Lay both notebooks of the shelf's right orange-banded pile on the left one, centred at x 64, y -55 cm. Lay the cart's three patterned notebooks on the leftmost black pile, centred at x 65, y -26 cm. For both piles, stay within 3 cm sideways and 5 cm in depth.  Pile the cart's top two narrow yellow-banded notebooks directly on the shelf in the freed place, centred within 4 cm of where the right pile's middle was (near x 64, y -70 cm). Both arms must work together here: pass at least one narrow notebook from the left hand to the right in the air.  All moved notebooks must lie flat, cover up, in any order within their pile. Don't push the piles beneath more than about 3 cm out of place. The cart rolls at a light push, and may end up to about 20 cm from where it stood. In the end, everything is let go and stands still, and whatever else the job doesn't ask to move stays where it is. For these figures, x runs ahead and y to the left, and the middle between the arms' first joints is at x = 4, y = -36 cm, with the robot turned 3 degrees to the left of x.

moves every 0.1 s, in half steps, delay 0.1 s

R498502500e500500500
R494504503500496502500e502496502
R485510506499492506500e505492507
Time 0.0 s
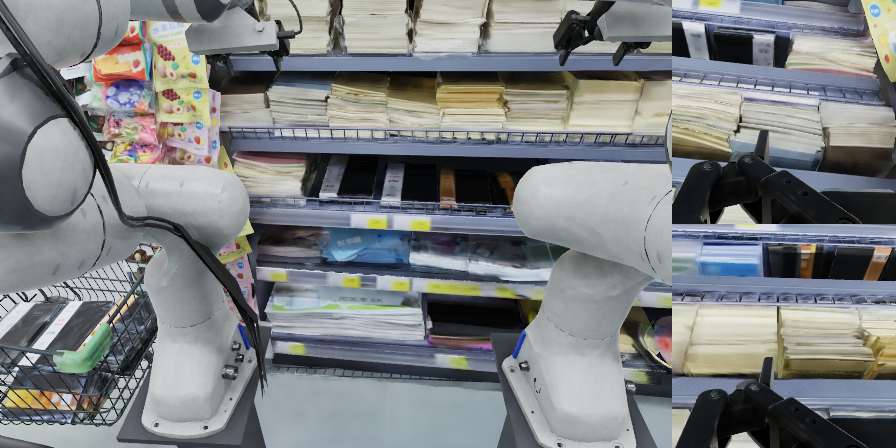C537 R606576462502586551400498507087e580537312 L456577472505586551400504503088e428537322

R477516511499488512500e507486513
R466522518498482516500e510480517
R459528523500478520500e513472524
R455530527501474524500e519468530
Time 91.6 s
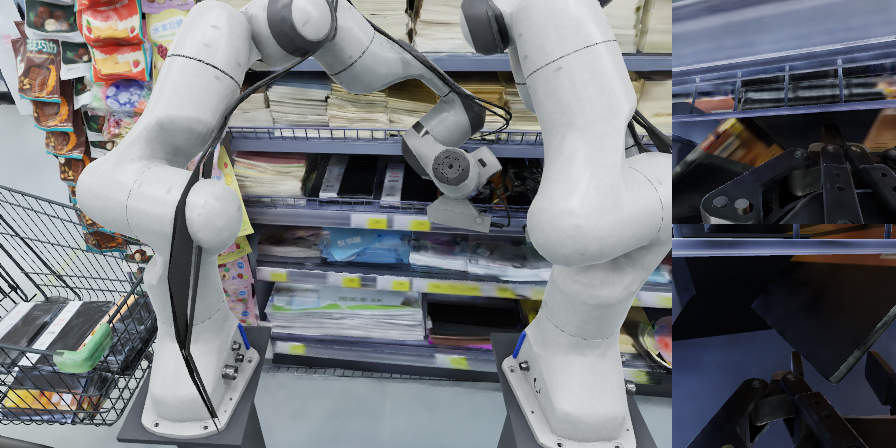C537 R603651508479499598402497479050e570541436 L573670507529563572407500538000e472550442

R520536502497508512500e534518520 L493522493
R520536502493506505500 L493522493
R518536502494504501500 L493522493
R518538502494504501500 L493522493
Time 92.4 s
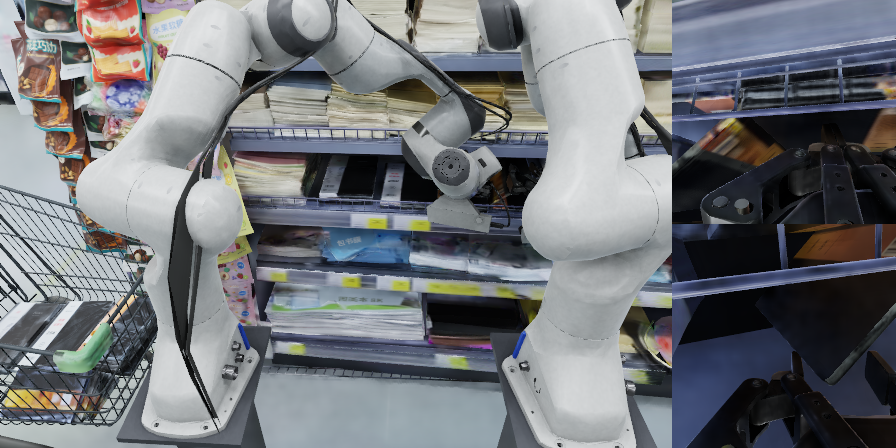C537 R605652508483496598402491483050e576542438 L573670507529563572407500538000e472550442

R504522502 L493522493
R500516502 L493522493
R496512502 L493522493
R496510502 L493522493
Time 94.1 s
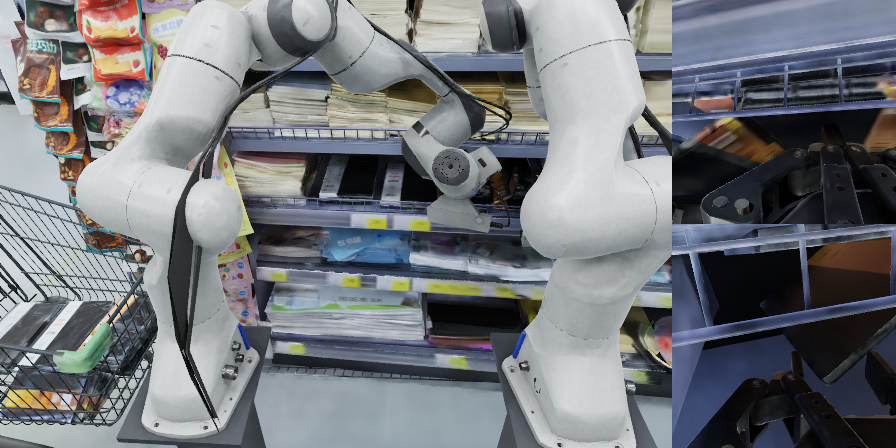C537 R607656508487497599402488487050e580544440 L573670507529563572407500538000e472550442

R492484501512512536500 L493522491
R490480501512512536500 L493522491
R492478501512512534500 L493522491
R492478499512512534500 L493522491
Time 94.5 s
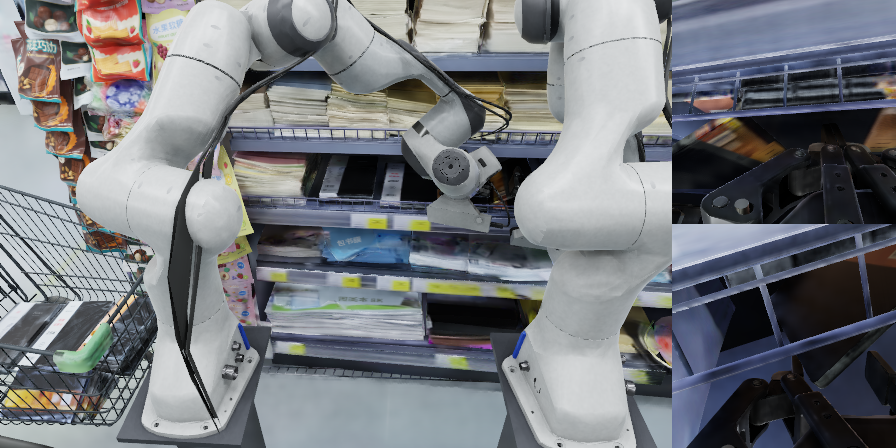C537 R609656508496490599404472494050e593544439 L573670507529563572407500538000e472550442

R494480499508510535494 L493522491
R498484498506510535494 L493522491
R500486498504508537494 L493522491
R500490496502508536500 L493522491
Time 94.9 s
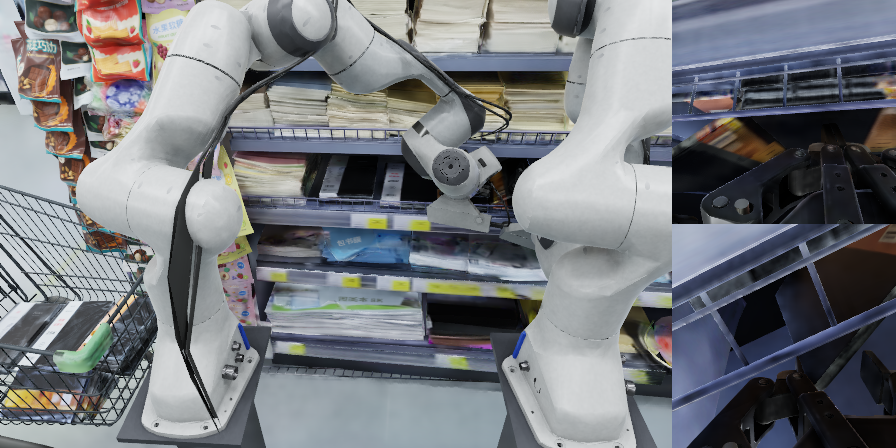C537 R610654508506486599410457499044e605544437 L573670507529563572407500538000e472550442

R502494496496506536500 L493522491
R503500494492506537500 L493522491
R503500494488506537500e565472443 L493522491
R503500494487506539500e568472436 L493522491
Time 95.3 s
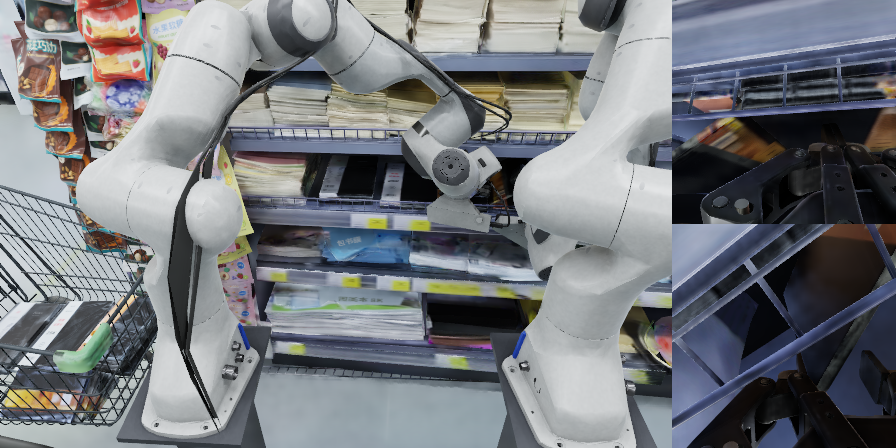C537 R611654509513488598419442504042e615543433 L573670507529563572407500538000e472550442

R499498490491504527500 L493522491
R500496486494500517500 L493522489
R502496480495498507500 L493522489
R509498479 L493522489
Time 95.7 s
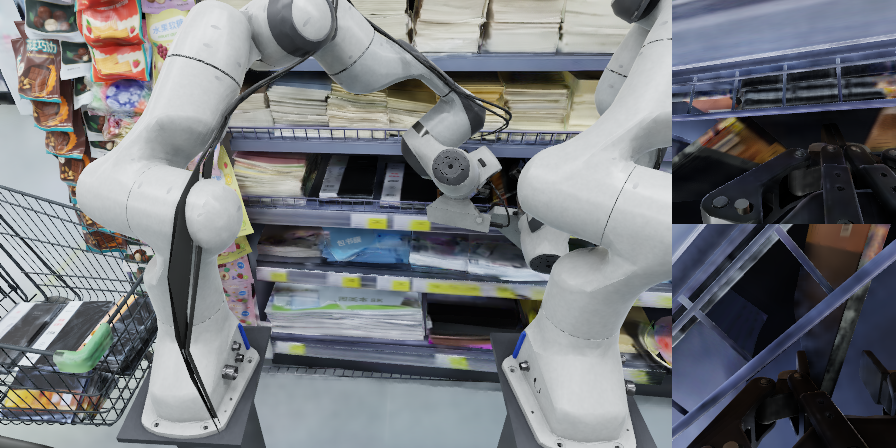C537 R610654511517493598427432508042e622542428 L573670507529563572407499538000e472550442

R513496479 L493522489
R515494478 L493522489
R515494480 L493522489
R514494484 L493522489
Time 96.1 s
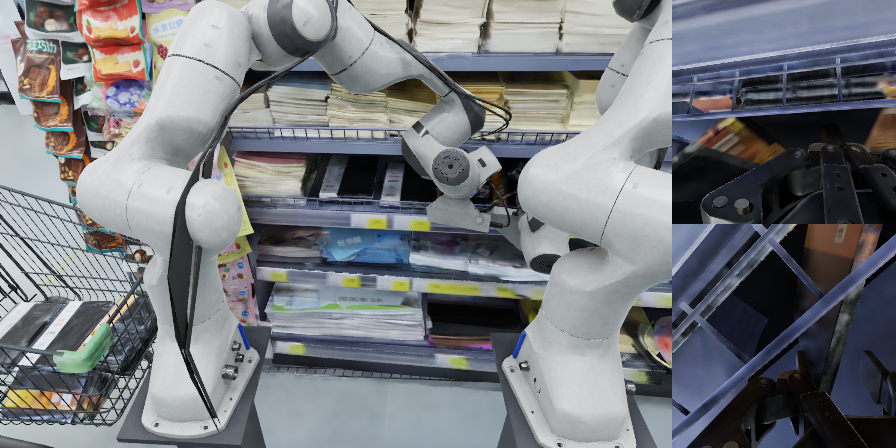C537 R610654510516494598428431508042e623541427 L573670507529563572407499538000e472550442

R511494489 L493522489
R506496497 L493522489
L493522489
L493522489
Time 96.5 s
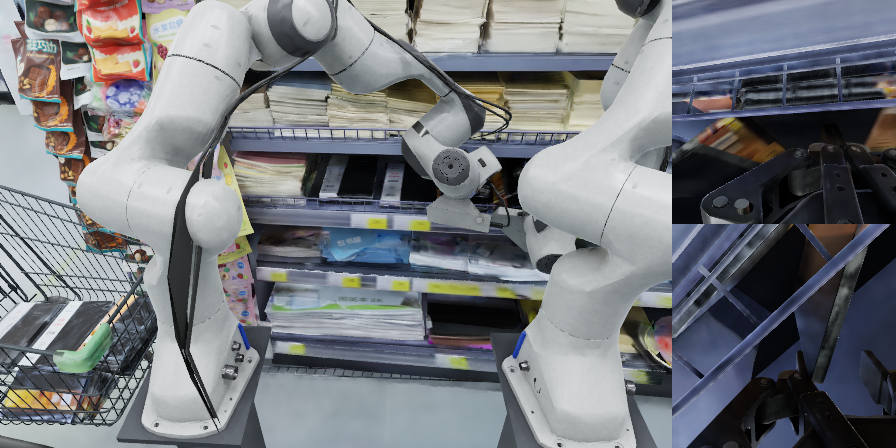C537 R612653508516495599428431509042e622540425 L573670507529563572407499538000e472550442

R498504504 L493522489
R498504504 L493522489
R498504504 L493522489
R498504504 L493522489
R498504504 L493522489
R498504504 L493522489
R498504504 L493522489
R498504504 L493522489
R502504504497502508500 L493522489
R504506504494504515500 L493522489
R507508505489506521500e550498456 L493522489
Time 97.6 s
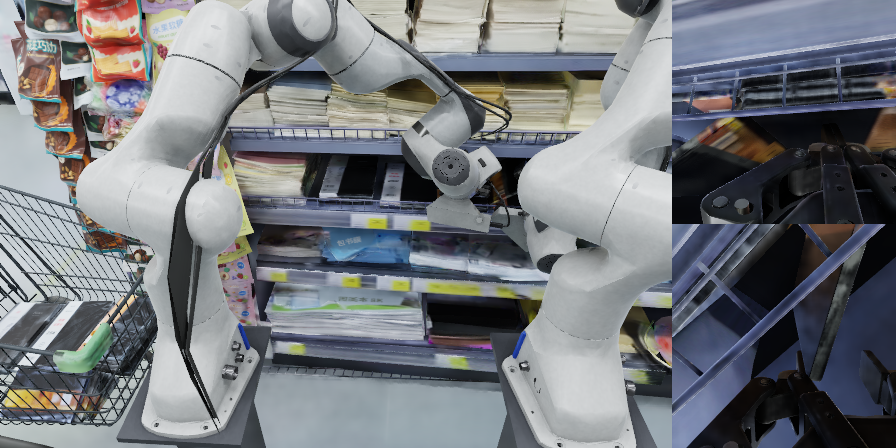C537 R612653508516495599429430509042e623539425 L573670507529563572407499538000e472550442

R508506503487510525500e568498440 L493522489
R504504502485506522495 L493522489
R502504502488504519495 L493522489
R500504502486500514500 L493522489
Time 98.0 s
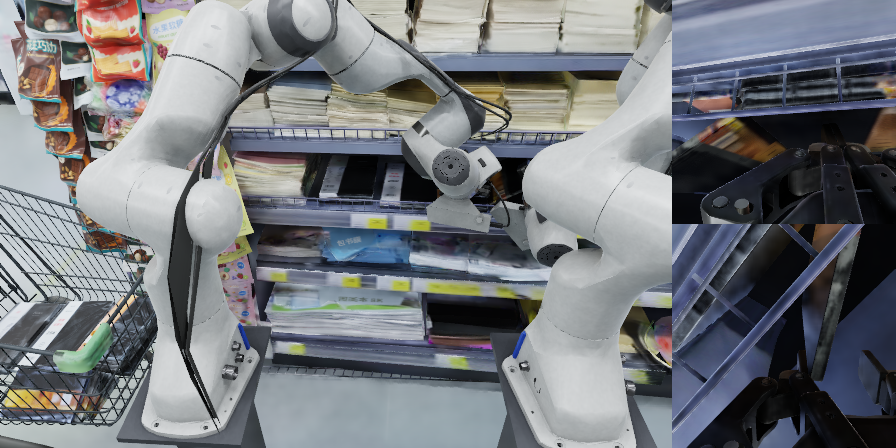C537 R613655508519503598436424515039e628538419 L573670507529563572407499538000e472550442

R500500502486500512500 L493522489
R502496502487494509500e511478457 L493522489
R504490502489490505500 L493522489
R502488502490484503500 L493522489
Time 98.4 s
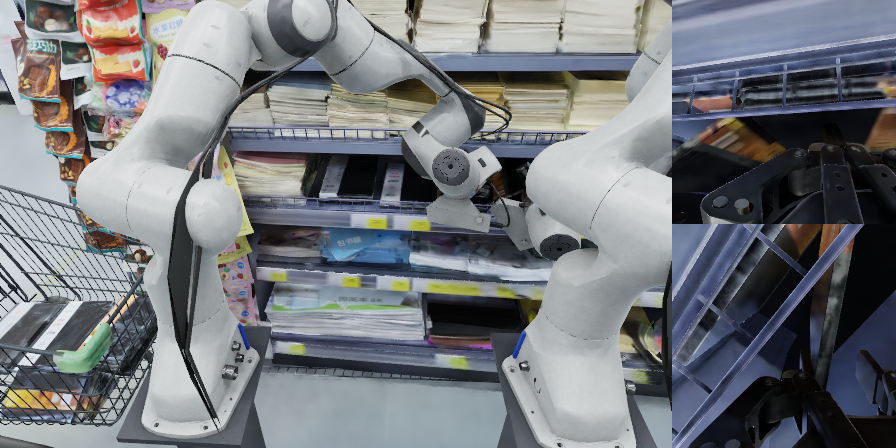C537 R612658509516511598440422519037e631537415 L573670507529563572407499538000e472550442

R500486502490482501500 L493522489
R502484502494486499500 L493522489
R504480502498492500500 L493522489
R504482502 L493522489
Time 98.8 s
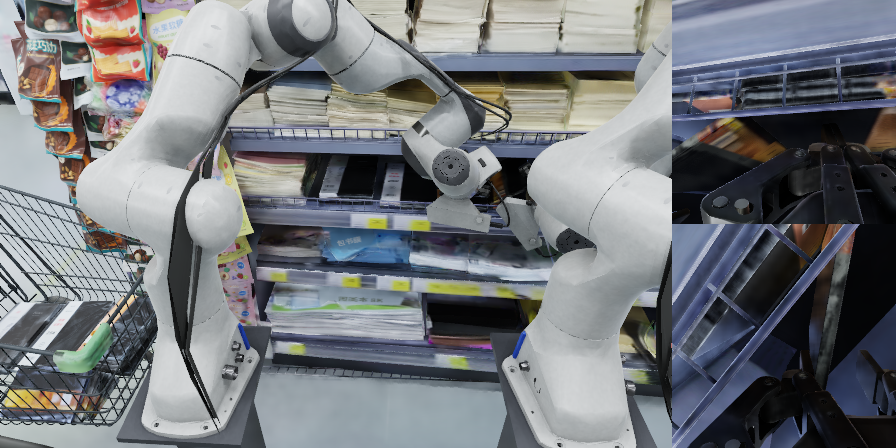C537 R611658509509516598439423518037e630535412 L573670507529563572407499538000e472550442

R506486501 L493522489
R506486501 L493522489
R506486501 L493522489
R506486501 L493522489
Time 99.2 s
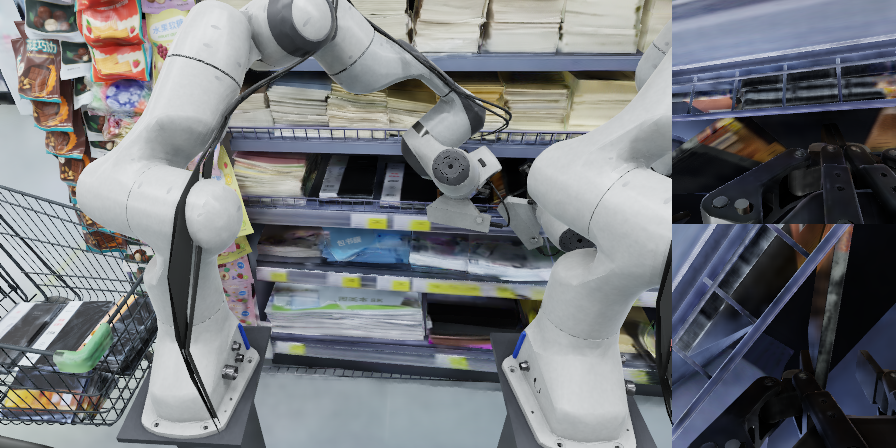C537 R611658509507516598439423517037e629534412 L573670507529563572407499538000e472550442

R504488500 L493522489
R502492498 L493522489
R498496498 L493522489
R496500498 L493522489
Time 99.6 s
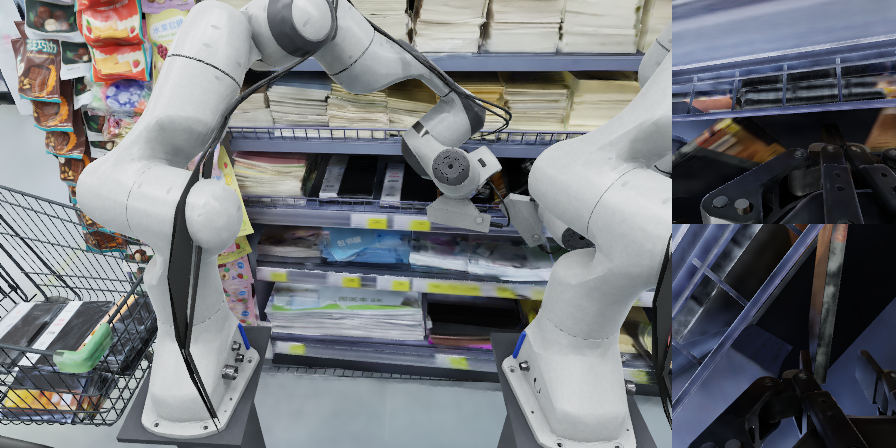C537 R612656509507516598439423517037e629533411 L573670507529563572407499538000e472550442

R496502496 L493522489
R496502496 L493522489
R498502496 L493522489
L493522489
L493522489
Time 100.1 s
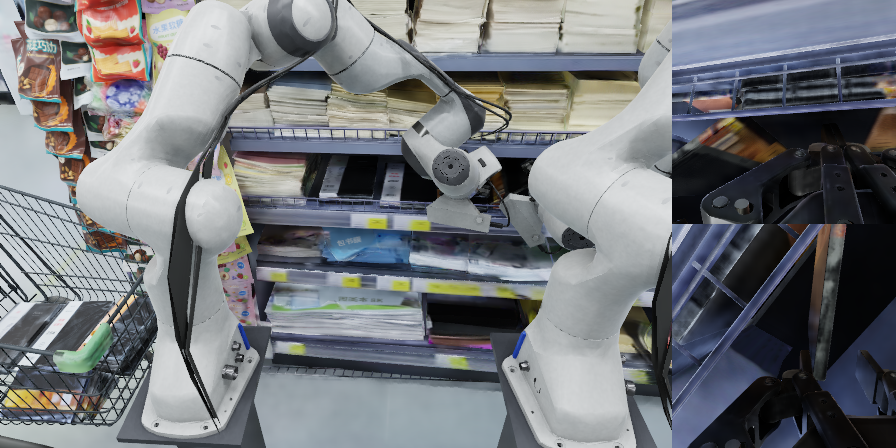C537 R612656509507516598439423517037e629533410 L573670507529563572407499538000e472550442

L493522489
L493522489
R494500499500494502495 L493510489
R490502499498488504495 L493500489
R488504497497484506500 L493492489
R490506497495484505500 L493486489
